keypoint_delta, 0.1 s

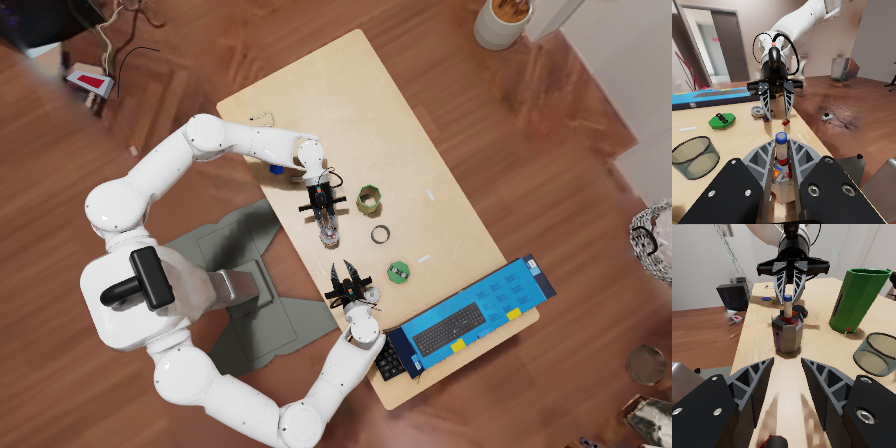R 13 1338 53, -30 51 81, 94 0 35, 36. L -20 1304 158, 22 34 -91, -97 1 -23, 13. Camera 1407, 0 99 14, 100 0 0

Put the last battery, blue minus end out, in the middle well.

R500500500504500502495500499 L499500500512502503487502497
